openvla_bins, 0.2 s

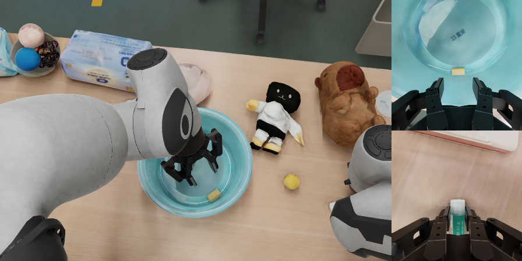R 374 152 987, 22 41 89, 26 85 -46, 21. L 14 90 942, 28 63 72, 83 -54 14, 45. Camera 1020, 0 -27 -96

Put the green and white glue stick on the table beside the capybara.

128 128 128 128 128 128 115 129 132 132 128 128 127 136
